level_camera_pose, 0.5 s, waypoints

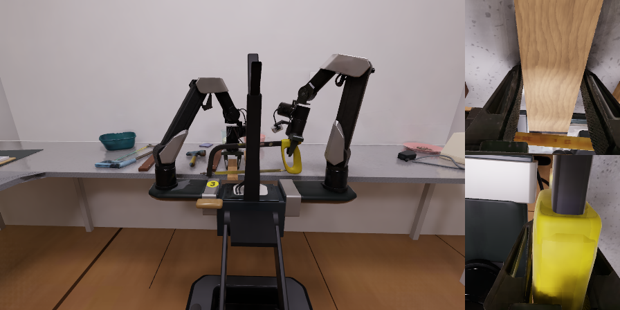R 244 273 877, -21 98 -1, 0 1 100, 25. L 0 374 965, 1 100 -7, 100 -1 0, 45. Camera 389, 0 31 95, 100 0 0
R561568469479598499500501600025 L500593491501600493600499500045

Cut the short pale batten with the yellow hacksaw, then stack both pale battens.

R559558469458591499500501600014 L500591492500600492600500499000
